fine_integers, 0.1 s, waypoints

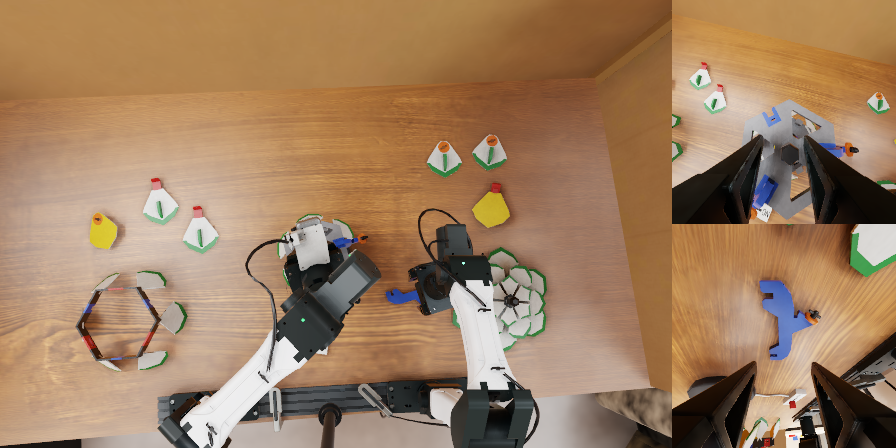R 239 -225 77, -16 21 -96, -96 -25 11, 56. L 337 7 251, 61 14 -78, 24 -97 2, 42. Camera 271 -28 1115, 12 -2 -99, -4 -100 1
23851,-22487,7660,-23950,18822,4025,5572,33673,738,25102,-28772,-3653,-10182,4214

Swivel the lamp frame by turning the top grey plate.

23825,-22498,7696,-24039,18796,3985,5624,33446,383,24848,-29005,-3561,-9970,4248
